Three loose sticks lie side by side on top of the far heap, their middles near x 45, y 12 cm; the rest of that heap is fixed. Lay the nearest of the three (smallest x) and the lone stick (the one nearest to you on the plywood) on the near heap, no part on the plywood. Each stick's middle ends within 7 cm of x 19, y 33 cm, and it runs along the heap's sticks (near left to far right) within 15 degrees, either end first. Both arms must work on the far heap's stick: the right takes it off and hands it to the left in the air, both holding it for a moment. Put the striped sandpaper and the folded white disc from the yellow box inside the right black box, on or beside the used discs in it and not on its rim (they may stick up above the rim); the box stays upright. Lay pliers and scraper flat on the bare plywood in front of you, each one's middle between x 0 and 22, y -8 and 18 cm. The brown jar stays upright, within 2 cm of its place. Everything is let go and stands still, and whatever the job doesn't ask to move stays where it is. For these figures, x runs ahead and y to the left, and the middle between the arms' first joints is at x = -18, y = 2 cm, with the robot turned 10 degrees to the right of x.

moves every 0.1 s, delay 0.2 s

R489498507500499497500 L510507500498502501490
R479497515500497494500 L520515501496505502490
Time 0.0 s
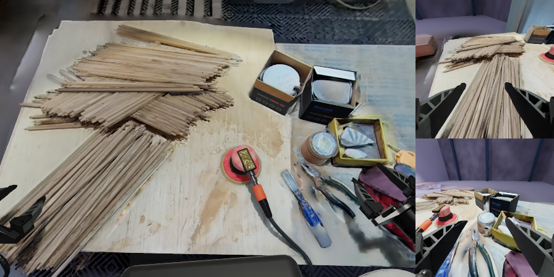C567 R597660303457527586590503544082e570638189 L397658289526558577594501467083e437642188

R462494525501494490500 L533523501494507503484e498486481
R452492532501493487500 L540528500492509504489e494482477
R444489536502492486500 L545533497490511504484
R442488538502491485500 L544532499491510505489
R441488538502491485500 L544530500492510504484e491491493
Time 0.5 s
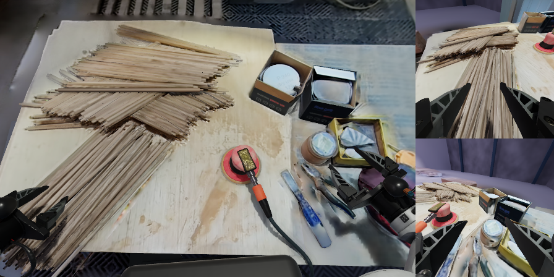C567 R579659315457535583585485551082e570640192 L413670291531568566589502455058e436638183

R441488538502491485500 L544529500492510504489e486492496
R440491538502490485500 L543530498491510505484
R440493539502490485500 L544528500492510504489
R440496538502491485494 L535522501494508503484
R439497538502491485494 L526515502496506502489
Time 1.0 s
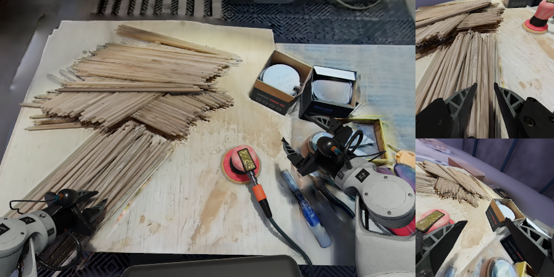C567 R550656334457546577569461561082e577644207 L434686292535580549581501441033e432636182

R439501538502490485488 L513508502498503501494
R441503538502490485490 L503502501
R442507538501491485486
R442508537501491485489
R442509537501491485485
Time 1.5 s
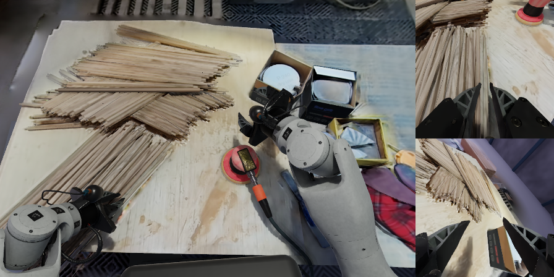C567 R520658352460556573545443568069e580648238 L441690292536582544577500437023e429637185

R442509538501491484489
R443509538501492484485
R444509538501492484489
R448509536501492485486
R451509534501493486489e452479539
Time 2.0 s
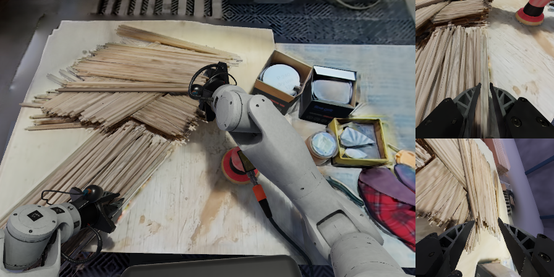C567 R493663369467564569520433571051e567644266 L441690292536582544578500437023e429637185

R464507526501495489485e460482527
R473506517500496493489
R489503510500498496493
R496500503
hold
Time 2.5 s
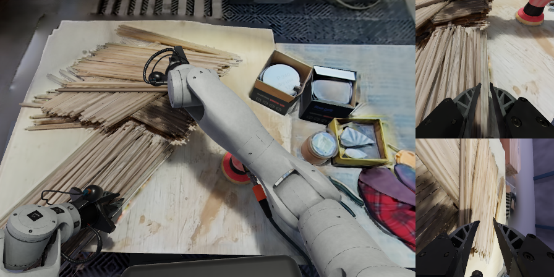C567 R473667381472568567499430571033e549636281 L441690292536582544578500437023e429637185

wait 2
R500507492 L505503504
R500514485 L510505507
R500524478500501500500 L515507511
R500527475 L517509513
R500527483 L516510513
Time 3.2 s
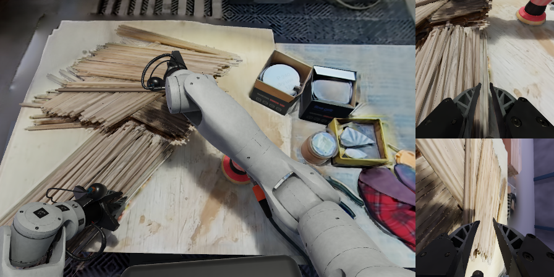C567 R473671377473568568499429570032e549638279 L443692295536582544578500437023e429638187

R501524494 L513509512
R501520503 L509509509
R500517507 L507508507
R501509506 L504509503
R501502502 L503510501
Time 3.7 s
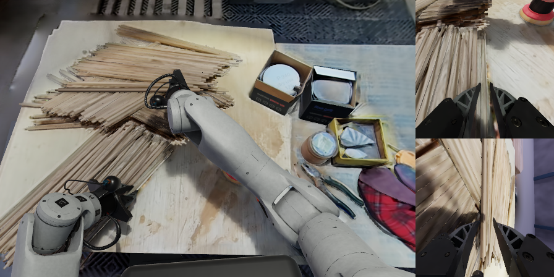C567 R473683374473568568499429570032e549642274 L448697300536582544578500437023e430642191

L502507500500500500478
L500506498499500500478
L500504497499500500490e505502499
L500503496499500500490e505501499
L500503496499499500490
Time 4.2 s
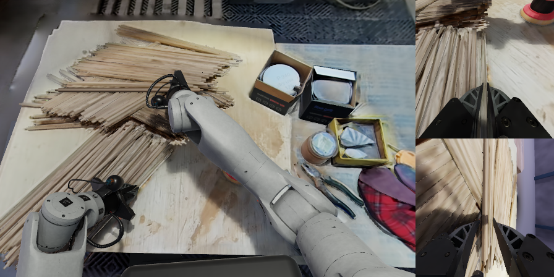C567 R473683375473568568499429571032e548642274 L449698301537581546577501436011e431643192

L500504497
L500504497
L500503497
L500503497
L500504497
L500504497
L500503497
L500503497
R500503504 L498491495
R500507508 L497478493
R501509509 L489460499
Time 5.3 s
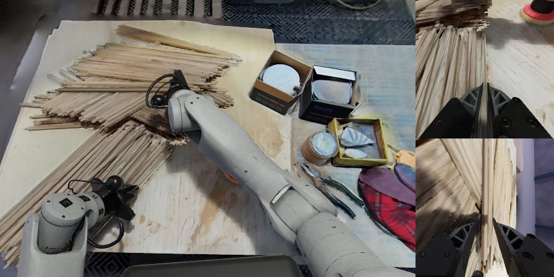C567 R473683375473568568499429571032e548642275 L449697300536582545578500437011e431642192

R501509509 L482450504
R501506505500500499468 L464463522501499501490
R501503501499500499468 L452480536501498501490
R501501500500500500482 L449494541501496501490
R501501500500500500487 L453499540501497501490
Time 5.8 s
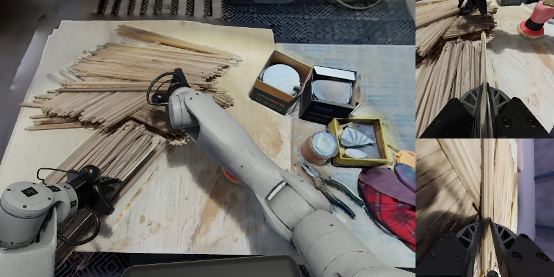C567 R473686379473568568499429571013e546641276 L435681305536582544579499438011e422641197

R500502500500500500487 L474512523
R501501500500500500487 L491521510e497500504
L502521501e500499497
L501516498
L501507498500500500514
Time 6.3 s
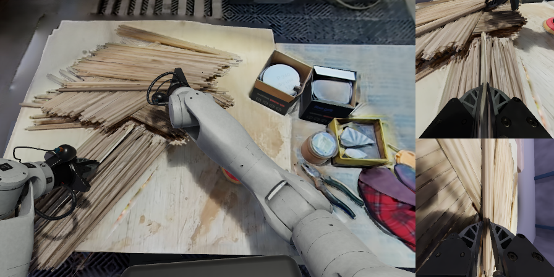C567 R473686379473568568499429571013e546641276 L423686315534582546580500441011e415642207

L502503498500500499514
L502500499500500499511
hold
hold
hold
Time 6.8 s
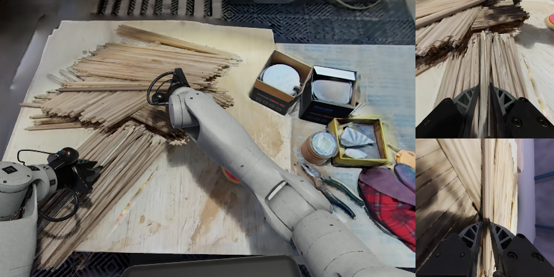C567 R473686379473568568499429571013e546641276 L423688315534582546580500441023e415641207

R500489498 L501490500501501499500
R499478496 L501480500502502499500
R496471493 L499465501503504498500
R493471490 L500454501504505497500
R489478488501490500490 L504449512505506497500e475484511
R487483487501482500490 L511448521506508496500e471482521
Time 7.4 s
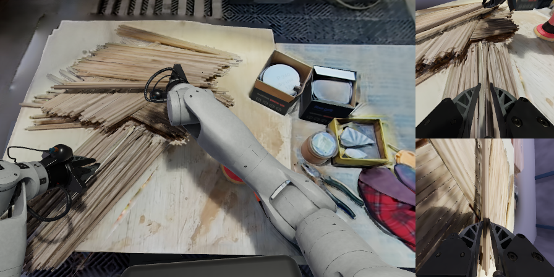C567 R473678376473569567500430571013e549640277 L424678314539579547578499437024e413640208

R489489484501479499490 L514461529506507498511
R484490480501478499490 L518473534505506497511
R483493479500478500490 L517483529504505497515
R482493479500478500490 L511488523503503499511e490492520
R484493479501479499490 L506495512501501500506e489490509
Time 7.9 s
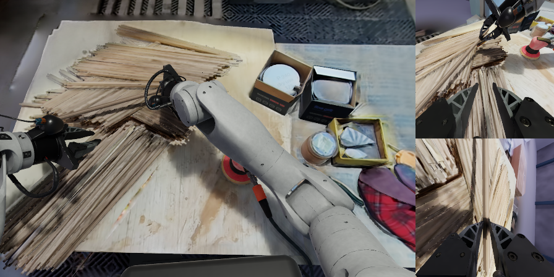C567 R464671365449568552473430565013e556639279 L431658327550571549570499428038e403635218

R483493479501478500490 L500499503
R487495484500483500490
R493497490500489499490
R496499494500494499490
Le496496499
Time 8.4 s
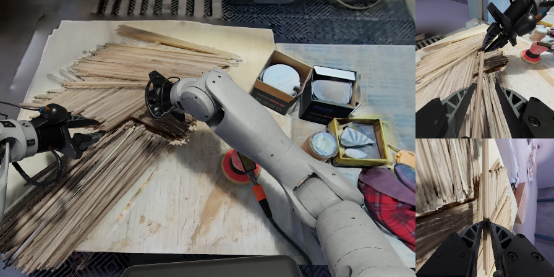C567 R457669355435568534454429553013e559636281 L433657330551571549569500428044e401633222

Le496496499
hold
hold
hold
hold
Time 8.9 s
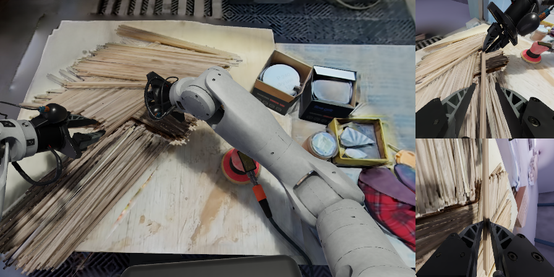C567 R457668355434568532451430552013e559636282 L433657330551571549569500428044e400632222

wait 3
L500509501500500500492
L499519502500500500492
L499523502500500499491
L499521501500500499495
L499519500
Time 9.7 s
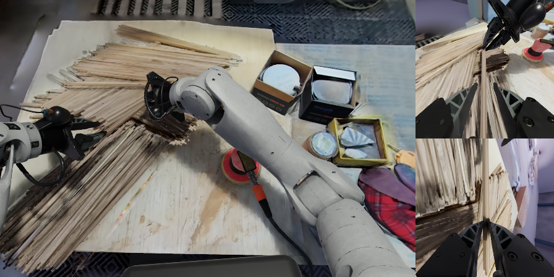C567 R457668355434569532451430552013e559636282 L432663331551571549569501427035e401633222

L500517500
L500510500499500500468
L500504500499500500468
L499500500500500500482
L499499501500500500489
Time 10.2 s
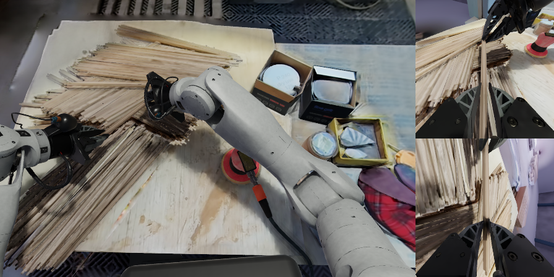C567 R457669355434569532451430552013e559636282 L432669331552571548569500427012e403635221

L499499501500500500489
L499499501500499500489
hold
hold
hold
hold
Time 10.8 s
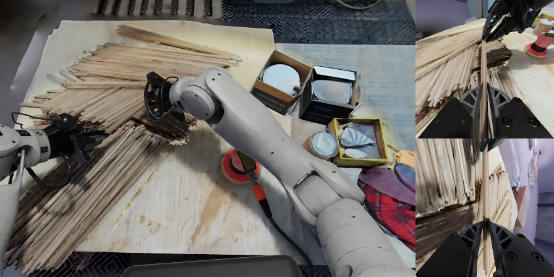C567 R457668355434568532451430552013e559636282 L432669331551571548569499428012e403635221

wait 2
R500500500500500500522
R500500500500500500522
R500500500500500500516
L502501498
R508492496 L495503491
R516484492 L487505484500498500490
R529480487498505503500 L475509473499495501490
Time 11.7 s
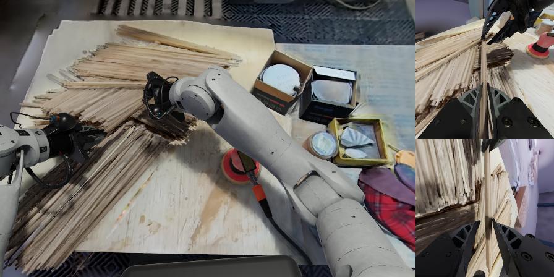C567 R458668354435569531451430552031e562636280 L431669330551571549569500428012e403634218

R539481482496510506500 L468512464499494501490
R547490478493516509500 L462515458498494500490
R549496476490521512500 L461516455498493500490
R550501475489522513500 L461517457498492500490
R550501476490522512500 L464519458498493500490
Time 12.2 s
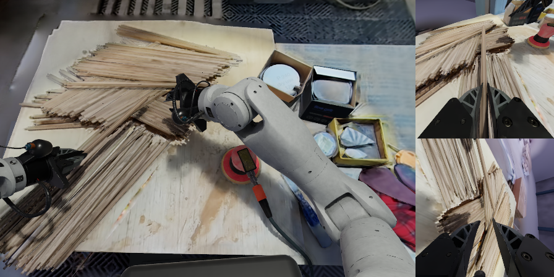C567 R479661345435565539473432568031e577640267 L414673314544571554576501436012e406633204

R551501476490522512500 L477528473498496500490
R551501476490522512500e516506438 L490536486
R553502476489522512500e509503437 L498529495
R553501476489523512500 L500520498
R554502477489523511500 L500513501
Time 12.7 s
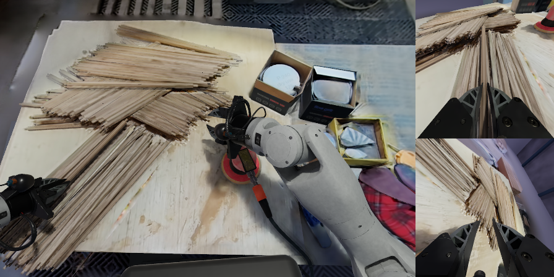C567 R505661334439560552518447583031e589644238 L405686301541573555580500440012e411632194

R553502476489522512500 L500511500
R554502476489523512500 L500506501500500500514
R554502476489523511500 L501502500500499500511
R553503476489523511500 L501500500500500500508
R552504475489524511500
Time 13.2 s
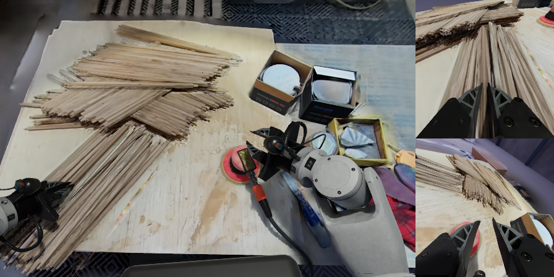C567 R530661324448560561556470577031e587642211 L405691302541573555580500440018e412633194

R548507472489523511500 L499488499
R545509470490523512500 L497476497
R543515464492517507500 L491460493501499500500
R541520457493511502500 L486451487502499499500
R535526451494508499506 L477453481504496498515
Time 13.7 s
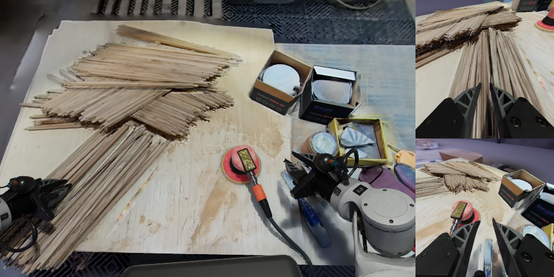C567 R556665309462564567587499550031e571635187 L403681300541572556581500441022e412631192

R530531448494506498506 L471460476506493496515e504484477
R524532449494505498507 L476473478505494496521e503484479
R522530453495505498505 L481485482503496498514
R516523464496504499506 L491494490501498499508
R512517473497503499505 L497499496e495489494
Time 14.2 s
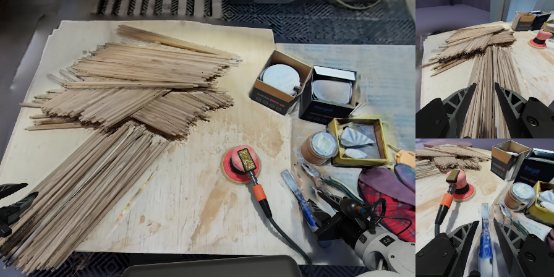C567 R571679286471570565591500541036e559622172 L393663291540564565585501447048e412625184

R506508487 Le494489496
R503504495 L501502498
hold
hold
hold
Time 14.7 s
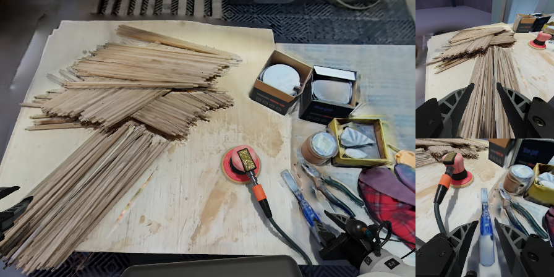C567 R574683280473572564592500539038e555618170 L392662290539565565586500448050e412622182

hold
R497506509
R493512519500499500500
R488516528
R487519530
R489517523500498501500
R492515514
R496516508
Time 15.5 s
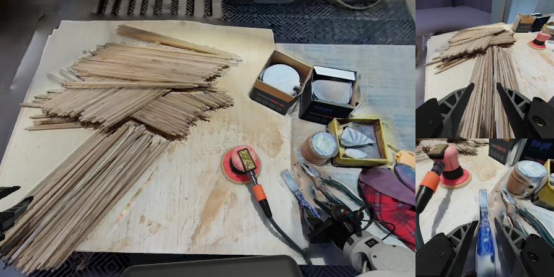C567 R569692290472572563591500540038e559626175 L392662290540564565585500448050e412622182

R496516506
R498509504500500500461
R499503502501500500461
R500500501501500500472
R499500500500500500472
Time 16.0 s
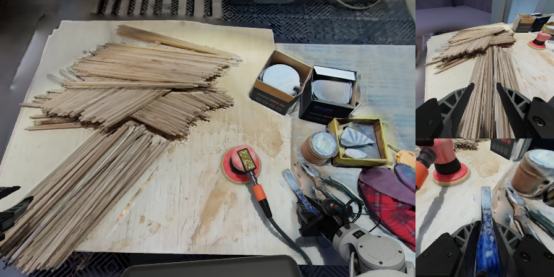C567 R568697293472572563591500541029e560630178 L392662290540564565585500448050e412622182

R499500500500500500472
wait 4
R499488501
R500476501
R500457504
R500446505
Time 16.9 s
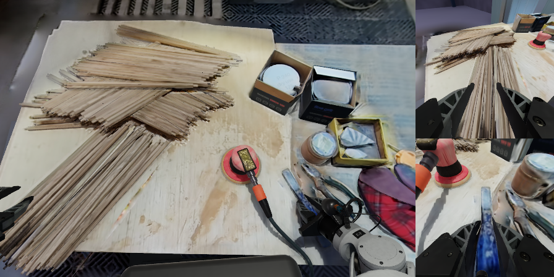C567 R568693293471572563591501541029e562630179 L392662290540564565585500448050e412622182

R487445516501493499490
R475450525501486499490
R462461535502480499490
R456473540502477498490
R447482532501475499490
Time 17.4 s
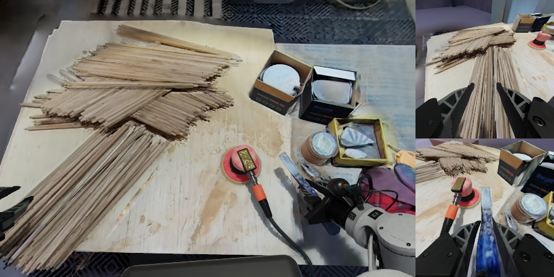C567 R557669301461572557583501555029e574631186 L392662290540564565585500448050e412622182

R442485522501474499490
R439492505501477499490
R439496492501481499490
R438500481500482500490
R439501477500483500490
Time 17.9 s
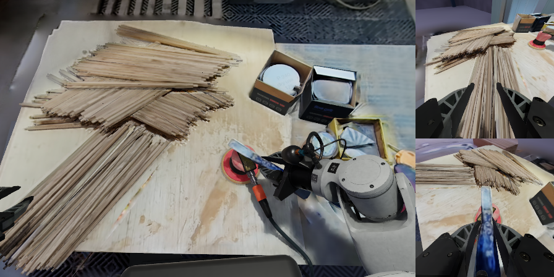C567 R530664308444573539557500582029e593638210 L392662290540564565585500448050e412622182

R440502474500483500490
R439501474500482500490
R440502475500483500490
R440502475501483500490
R443508476500482500490
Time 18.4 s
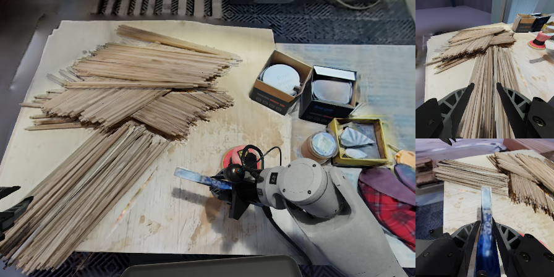C567 R500665294435573520529500596029e592642224 L392662290540564565585500448050e412622182

R446515477500481500490e472516531
R463531485500489500490e474514503
R478542490
R493550494
R498549496
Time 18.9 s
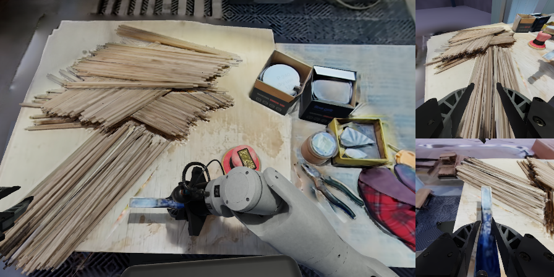C567 R474677283432573504504499600029e581649235 L392662290540564565585500448050e412622182

R501540499
R501530499e492502487
R501520499e493502490
R501515500
R501507502500501500514
